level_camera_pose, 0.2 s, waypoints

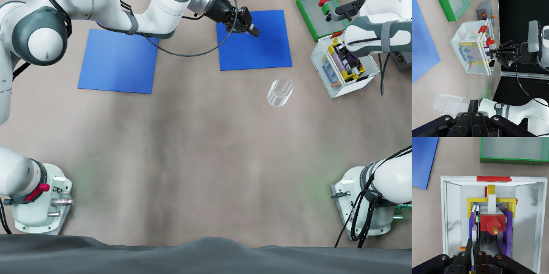R 472 1015 594, 0 100 -1, 94 0 35, 5. L 164 945 639, 87 36 -34, 34 -93 -12, 0. Camera 1146, 1 96 29, 100 -1 0
R618754398500600499594500535005 L541736410587536466534407488000

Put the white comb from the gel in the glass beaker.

R618753398500600500594500535000
